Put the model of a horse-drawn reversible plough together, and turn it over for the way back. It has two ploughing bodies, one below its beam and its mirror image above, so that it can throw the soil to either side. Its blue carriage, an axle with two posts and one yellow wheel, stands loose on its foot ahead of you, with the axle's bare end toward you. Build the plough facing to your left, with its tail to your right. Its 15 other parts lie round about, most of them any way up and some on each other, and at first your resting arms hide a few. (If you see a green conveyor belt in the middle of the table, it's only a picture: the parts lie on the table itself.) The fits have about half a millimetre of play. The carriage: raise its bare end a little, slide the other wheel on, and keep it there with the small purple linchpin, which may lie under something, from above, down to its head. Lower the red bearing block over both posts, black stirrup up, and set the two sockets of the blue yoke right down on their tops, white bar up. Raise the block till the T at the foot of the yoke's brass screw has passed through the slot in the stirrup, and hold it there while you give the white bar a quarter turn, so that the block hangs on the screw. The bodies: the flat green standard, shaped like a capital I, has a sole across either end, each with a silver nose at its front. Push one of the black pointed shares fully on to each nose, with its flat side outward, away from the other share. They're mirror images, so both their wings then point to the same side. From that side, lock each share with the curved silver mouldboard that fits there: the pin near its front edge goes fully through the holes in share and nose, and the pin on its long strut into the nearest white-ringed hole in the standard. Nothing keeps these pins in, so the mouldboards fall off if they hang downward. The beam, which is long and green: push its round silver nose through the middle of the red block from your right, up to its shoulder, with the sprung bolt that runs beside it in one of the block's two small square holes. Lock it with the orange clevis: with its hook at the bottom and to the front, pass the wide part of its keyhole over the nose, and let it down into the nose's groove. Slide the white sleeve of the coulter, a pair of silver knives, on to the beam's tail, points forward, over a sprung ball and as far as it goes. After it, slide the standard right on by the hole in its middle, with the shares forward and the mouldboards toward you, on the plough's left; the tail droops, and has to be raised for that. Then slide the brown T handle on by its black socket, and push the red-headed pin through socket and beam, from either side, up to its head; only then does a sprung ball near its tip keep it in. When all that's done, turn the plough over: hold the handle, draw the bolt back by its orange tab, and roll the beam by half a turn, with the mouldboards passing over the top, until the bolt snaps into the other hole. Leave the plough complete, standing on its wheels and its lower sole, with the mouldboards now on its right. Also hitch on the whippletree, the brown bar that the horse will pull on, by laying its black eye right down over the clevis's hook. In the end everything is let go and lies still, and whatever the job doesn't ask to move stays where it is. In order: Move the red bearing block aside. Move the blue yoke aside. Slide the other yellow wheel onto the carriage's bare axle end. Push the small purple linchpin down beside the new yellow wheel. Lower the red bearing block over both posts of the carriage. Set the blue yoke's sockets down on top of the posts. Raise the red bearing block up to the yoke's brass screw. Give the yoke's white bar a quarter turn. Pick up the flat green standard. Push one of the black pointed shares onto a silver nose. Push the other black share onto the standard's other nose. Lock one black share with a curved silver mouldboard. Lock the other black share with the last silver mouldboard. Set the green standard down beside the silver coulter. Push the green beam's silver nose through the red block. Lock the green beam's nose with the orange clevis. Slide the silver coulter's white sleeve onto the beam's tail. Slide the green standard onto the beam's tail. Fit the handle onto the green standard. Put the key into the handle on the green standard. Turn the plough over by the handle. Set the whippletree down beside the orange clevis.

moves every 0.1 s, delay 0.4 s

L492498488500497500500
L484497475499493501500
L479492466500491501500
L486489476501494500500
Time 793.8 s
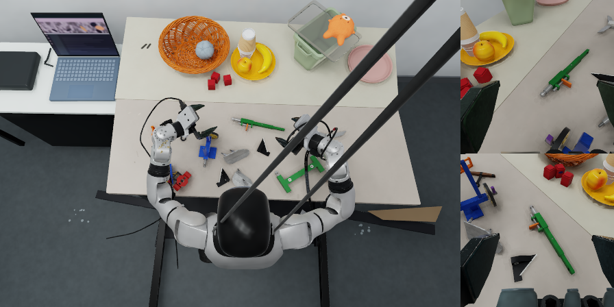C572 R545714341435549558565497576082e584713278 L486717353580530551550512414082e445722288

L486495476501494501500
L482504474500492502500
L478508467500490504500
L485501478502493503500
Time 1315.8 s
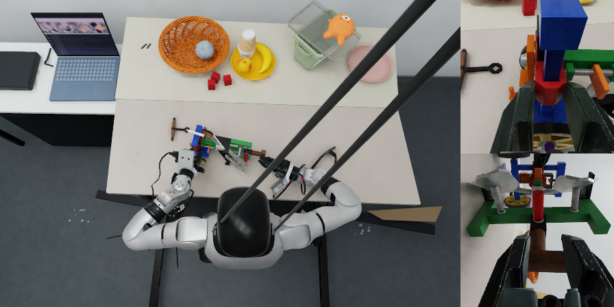C572 R526737322408499540501400500028e586706278 L473740334524535590597494476022e433718258

R501504498
R500502498
hold
hold
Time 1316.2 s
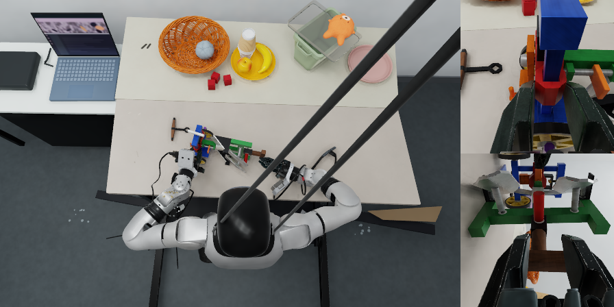C572 R526737322408499539501400501028e586706278 L473740334524535590597494476022e433718258

hold
R514500494500500500540
R528500488500500500540 L499500500499500499490
R529501488500500499540
R523492495500499499522
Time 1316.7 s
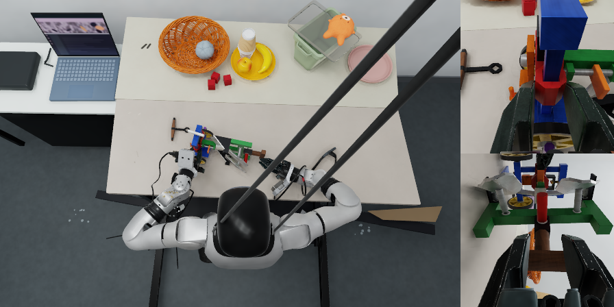C572 R527738321408500539501400502028e586707278 L473740334524535590597494476022e433718258

R518485502500499499509
R514485504
R505494508499499499500
R498501511
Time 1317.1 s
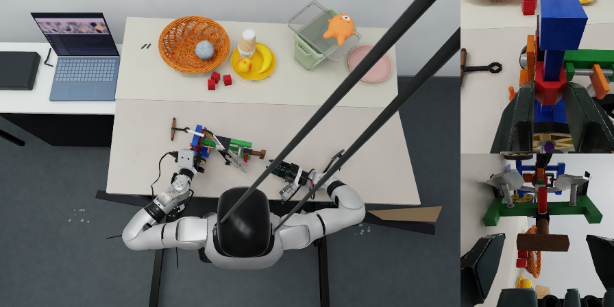C572 R534738318408500539501400501076e587704275 L473740334525535590597493476022e433718258

R496504513
R497505511499501499500
R497504510
R497503510
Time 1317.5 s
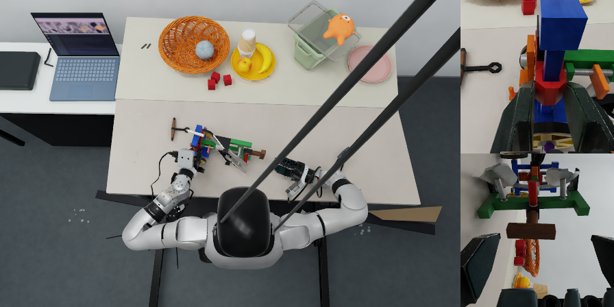C572 R538734319408501538500400502081e588701275 L473740334525535590597493476022e433718258

R497502510
R498502509499501499500
R499502507
R499500505
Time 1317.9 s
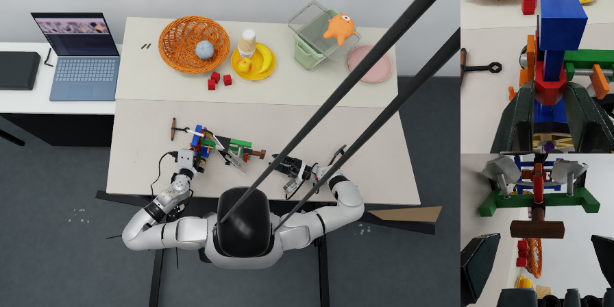C572 R536736322407502537499400503081e586704278 L473740334525535590597493476022e433718258

R499499504
R500498503
R500498503
R500499502
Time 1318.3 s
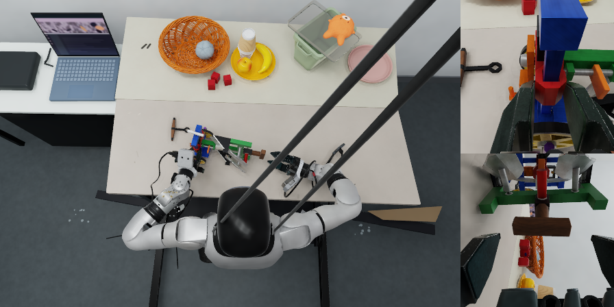C572 R535737324407503538499400504081e585705279 L473740334525535590597493476022e433718258

R500499502
R500499502
hold
hold
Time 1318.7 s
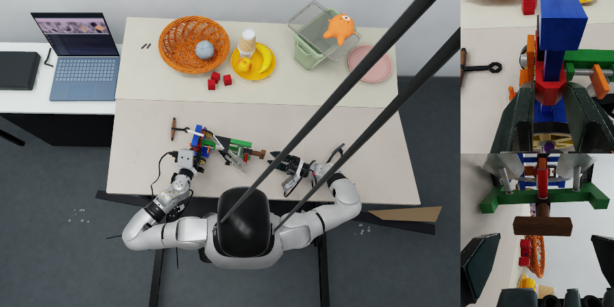C572 R535737324407503538498400504081e585705280 L473740334525535590597493476022e433718258

hold
hold
R497501500502499501495
R494502501503499503495
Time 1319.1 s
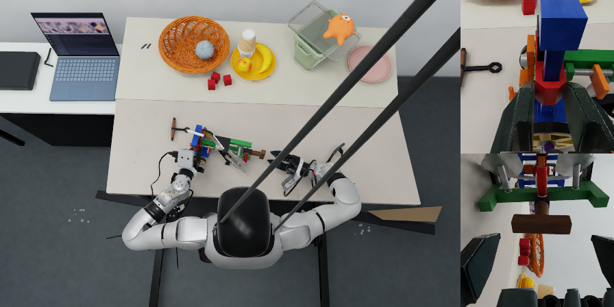C572 R535737325408503538499400504081e585705280 L473740334525535590597493476022e433718258

R493503501504499503500
R494503502503500502500
R494503502
R494502503
R495501503
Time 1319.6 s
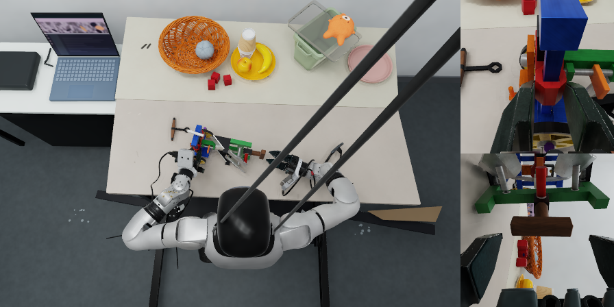C572 R533737325407500537501400502077e584706281 L473740334525535590597493476022e433718258

R494500503
R493499504
R491498504
R493497503
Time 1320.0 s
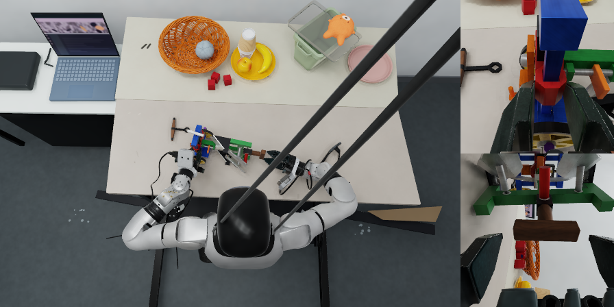C572 R531738326407499538502400501077e584708281 L473740334525535590597493476022e433718258

R493497503
R493497504
R492498505
R493498504
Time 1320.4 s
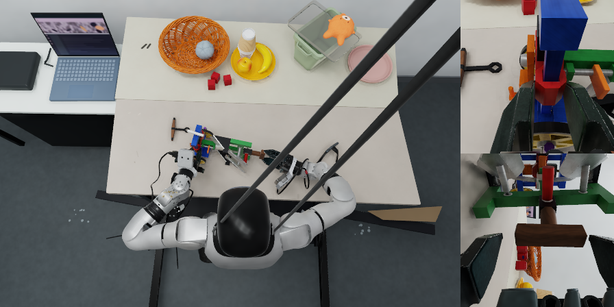C572 R529739327408499538501400501077e583709282 L473740334525535590597493476022e433718258

R496498503501500500460
R499497502501500500460
R499498501501500500460
R499499500501500500460
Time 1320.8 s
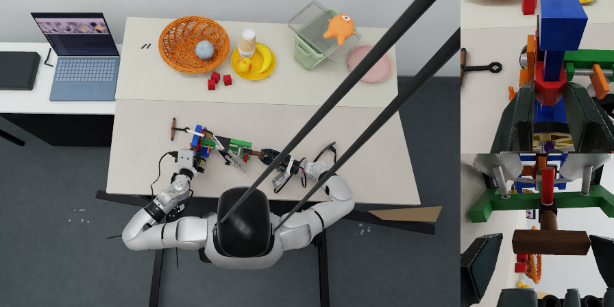C572 R527739328407499538502400501077e582709283 L473740334525535590597493476022e433718258

R499499500501500500460
R499499500501500500460
hold
hold
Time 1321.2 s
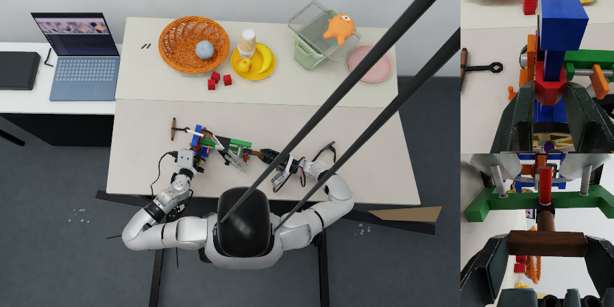C572 R526739329408499538501400501060e582709283 L473740334524535590597493477022e433718258

hold
hold
L501500500500500499519
L501500500500500499519
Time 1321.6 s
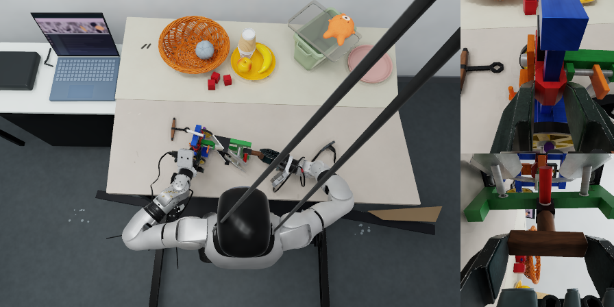C572 R526739329408499538501400500060e582709283 L473740334524535590597493477022e433718258

L501500500500500500515
L498503499
L498504499
L499503499
L499503500
L500502500499500501540
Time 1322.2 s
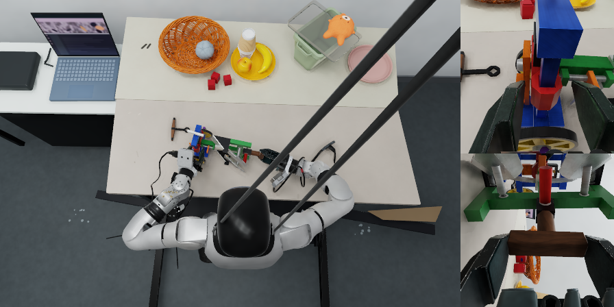C572 R526739329408499538501400500060e582709283 L474739334526533591597491476039e433718258

L500501500499500500540
L500501500499500500528
L501500500500500500509
hold
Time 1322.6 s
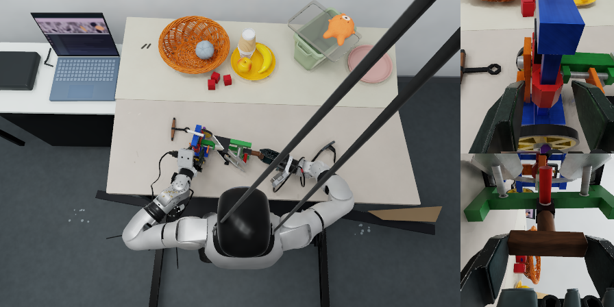C572 R526739329408499538501400500060e582709283 L473740334525535590597492476046e433718258

hold
hold
hold
R500499500493500502490
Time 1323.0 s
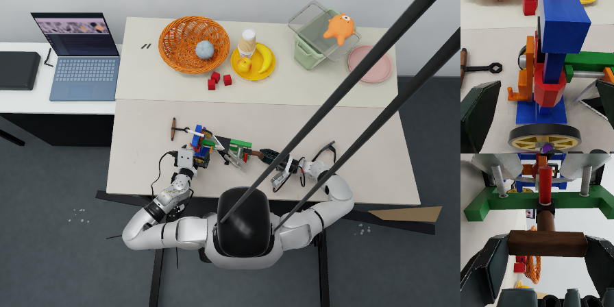C572 R526739329408499538501400500060e582709283 L473740334524535590597492477080e433718258

R500499500486500504490
R500500500480500505490
R499500500478500505490
R499500500478500506490
R499499499478500506490
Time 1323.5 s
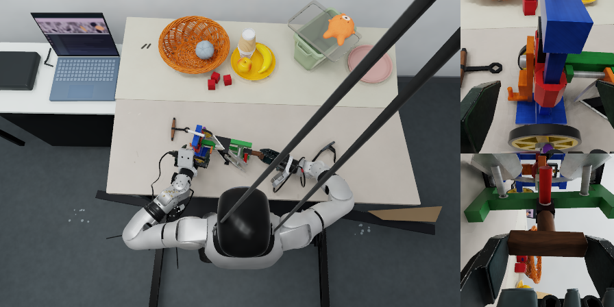C572 R526739329408500538502400504060e582709283 L473740334524535590597492477080e433718258

R499499499485500505490
R499498500493499503490
R499498500
R498498500
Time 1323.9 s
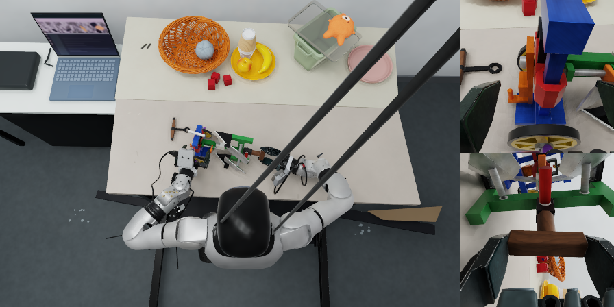C572 R527739329408505539506404528060e581709284 L473740334525535590597492477081e433718258

R499498500
R498498500
R499498500
hold
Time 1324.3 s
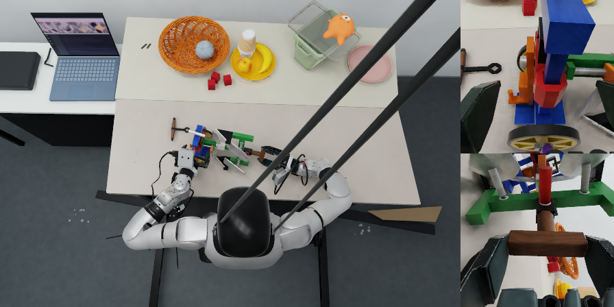C572 R527740329408506538509407536060e581709285 L473740334525535590597492477081e433718258

hold
hold
L497500500500500500481
L494501501500500500481
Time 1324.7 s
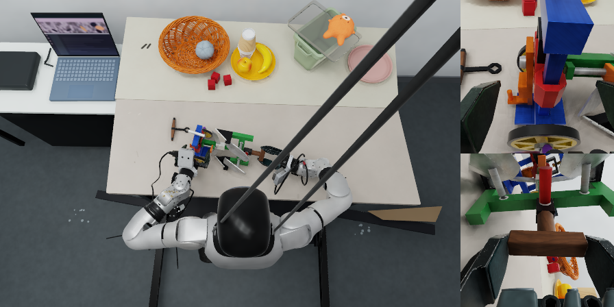C572 R527740329408506538509407536060e581709285 L473740334525535590597492477081e433718258

L491500502500500500489
L488498505
R500500501486501503490 L487495490
R501501501472501506490 L487491475
